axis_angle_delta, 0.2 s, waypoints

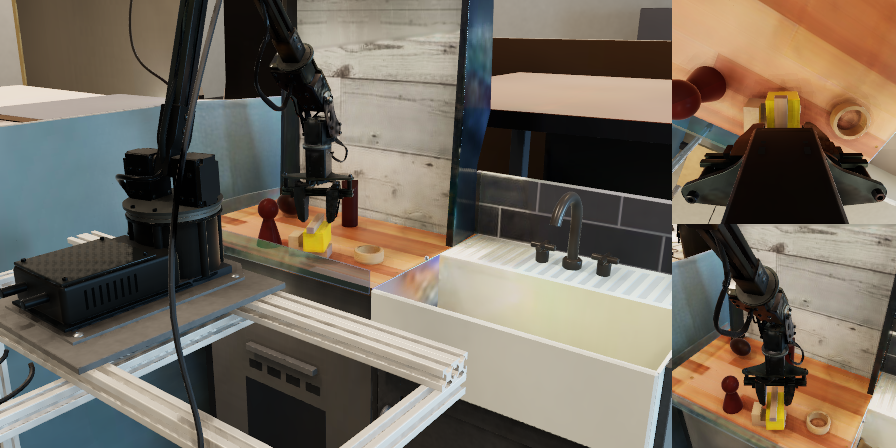R 285 64 62, 1 0 -100, 51 -86 1, 32. Camera -396 -559 329, 72 63 -29, 65 -76 0

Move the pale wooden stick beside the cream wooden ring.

position: -0.2 0.0 -0.5; rotation: -0.20 -0.02 0.98 0.9; gripper: 0.2
